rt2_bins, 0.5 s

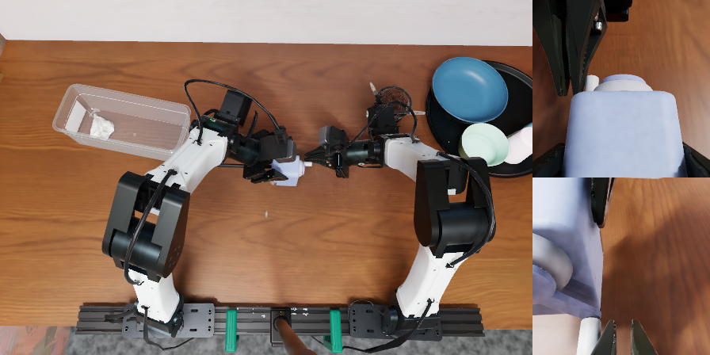R 375 -69 64, 8 90 -43, 100 -9 -1, 7. L 337 0 103, -6 -75 -65, -100 6 2, 57. Camera 32 43 895, 33 0 -94, 1 -100 1

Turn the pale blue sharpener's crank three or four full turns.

0 81 130 125 126 144 133 236 128 128 128 128 128 128 211
